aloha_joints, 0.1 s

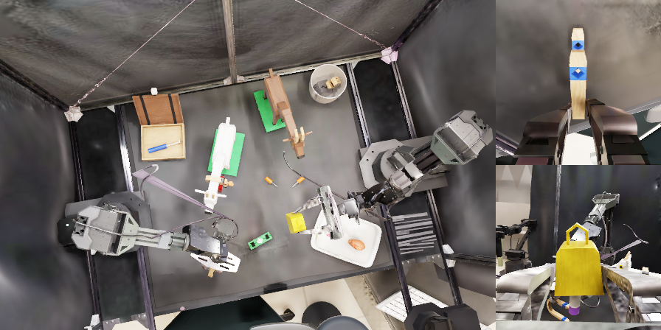R joints 30 -12 61 27 -62 -21, -111 -86 282, -10 98 17, 99 8 7, 50. L joints -23 10 28 -25 55 -71, -204 190 63, -31 18 -93, -51 -86 0, 14. Camera -89 61 1346, 15 -4 -99, -19 -98 1
[-0.407, 0.183, 0.497, -0.441, 0.968, -1.236, 0.19, 0.517, -0.206, 1.071, 0.464, -1.085, -0.359, 0.69]

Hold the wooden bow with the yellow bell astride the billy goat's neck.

[-0.407, 0.183, 0.497, -0.441, 0.968, -1.236, 0.10, 0.517, -0.206, 1.071, 0.464, -1.085, -0.359, 0.55]
